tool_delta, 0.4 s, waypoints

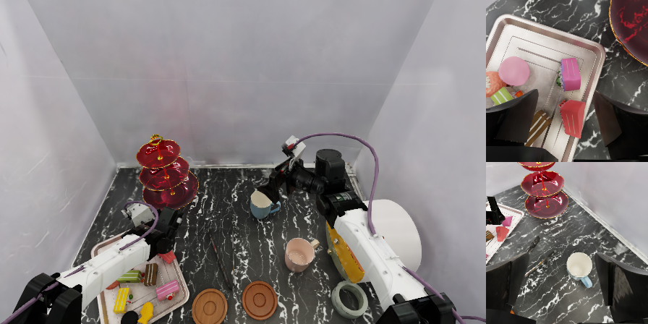R 80 546 477, -77 22 60, 61 0 79, 94. L -320 763 392, -62 57 53, 65 0 76, 77. Camera 857, 0 71 70, 100 0 0

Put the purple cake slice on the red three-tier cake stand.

R500500500500500500501 L505513516494501498499
